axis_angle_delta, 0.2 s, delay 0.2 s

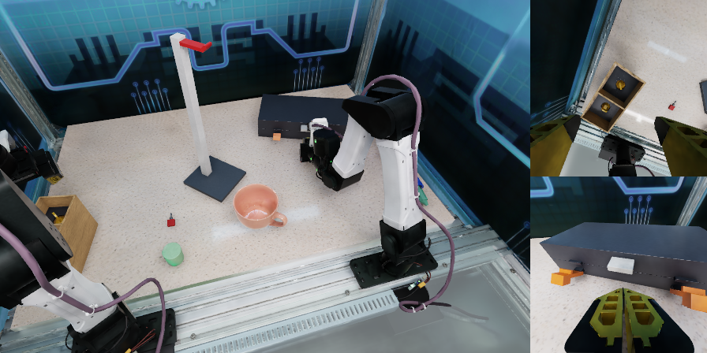R 440 -256 45, 95 -11 -30, -12 -99 0, 0. L 261 435 228, 23 10 -97, 37 -93 0, 93. Camera -225 73 694, 64 -17 -75, -26 -96 0

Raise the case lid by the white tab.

right position: 1.8 -0.1 -0.7; rotation: -0.17 0.92 0.36 0.5
left position: 0.0 0.0 0.0
